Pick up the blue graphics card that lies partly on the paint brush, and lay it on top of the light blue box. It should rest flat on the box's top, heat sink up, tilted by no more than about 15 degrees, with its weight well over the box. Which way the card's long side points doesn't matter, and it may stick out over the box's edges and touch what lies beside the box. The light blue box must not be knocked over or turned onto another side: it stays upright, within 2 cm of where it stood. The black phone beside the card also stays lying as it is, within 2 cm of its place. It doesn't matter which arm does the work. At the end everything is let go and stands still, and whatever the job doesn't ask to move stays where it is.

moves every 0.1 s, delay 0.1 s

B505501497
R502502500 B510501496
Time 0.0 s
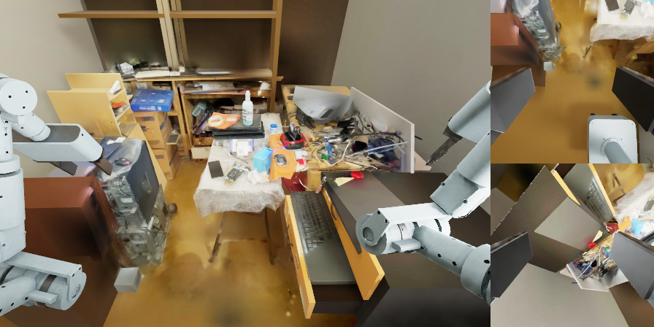C537 R604578342504592539425477562088e576588317 L394601374497588548600502502088e389613307 E500536

R502502500 B515501495
B518501495
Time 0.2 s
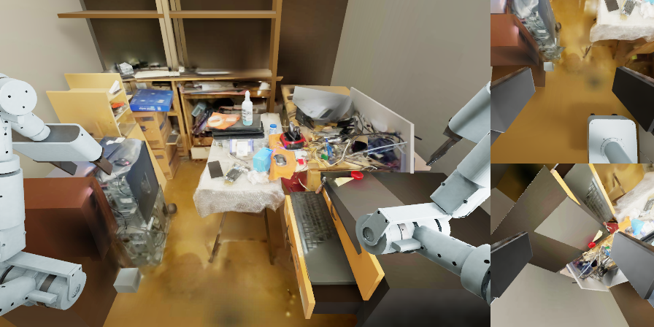C537 R604578342504592539425477562088e576588317 L394601374497588548600502502088e389613307 E500536

B519502495
B519502495
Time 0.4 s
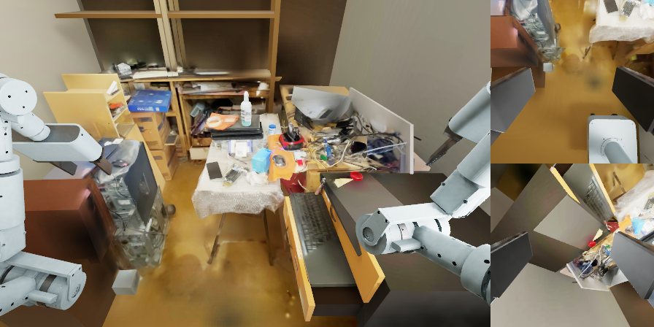C537 R604578342504592539425477562088e576588317 L394601374497588548600502502088e389613307 E500536

B519502494
B519502494
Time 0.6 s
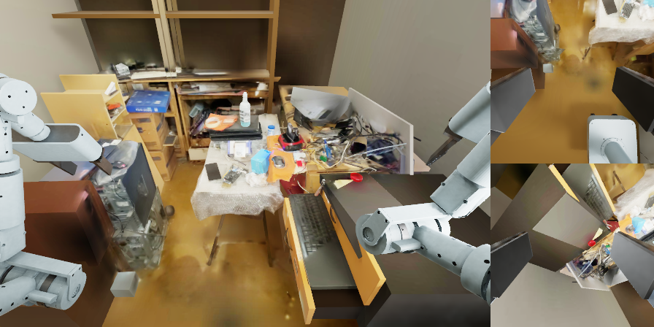C537 R604578342504592539425477562088e576588317 L394601374497588548600502502088e389613307 E500536

B519502494
B519502495
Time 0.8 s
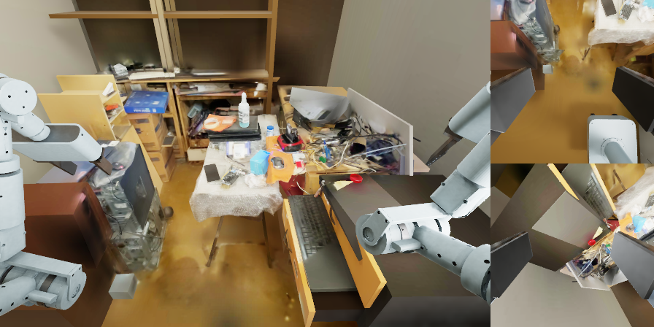C537 R604578342504592539425477562088e576588317 L394601374497588548600502502088e389613307 E500536

B519502495
B519502495
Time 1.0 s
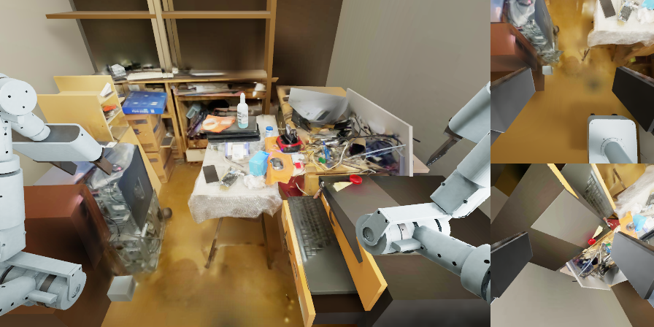C537 R604578342504592539425477562088e576588317 L394601374497588548600502502088e389613307 E500536

B519502494
B519502494
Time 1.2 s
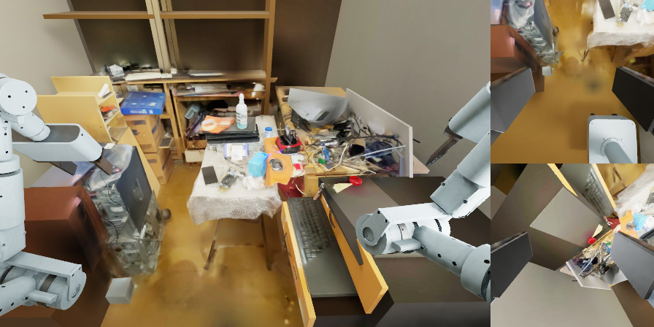C537 R604578342504592539425477562088e576588317 L394601374497588548600502502088e389613307 E500536

B520502494
B520502494
